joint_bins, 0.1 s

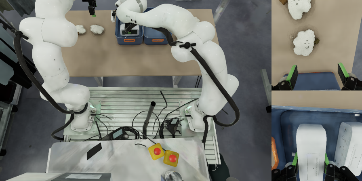R joints 47 37 -6 -74 2 111 -49, 542 83 75, 0 -1 -100, 100 3 0, 47. L joints -7 14 0 -98 -1 114 -95, 635 329 140, 0 0 -100, 100 3 0, 83. Camera -297 24 1052, 35 1 -94, 1 -100 -1

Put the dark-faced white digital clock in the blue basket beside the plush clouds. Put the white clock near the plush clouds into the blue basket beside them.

128 128 128 127 128 129 128 22 128 128 128 128 128 128 128 255
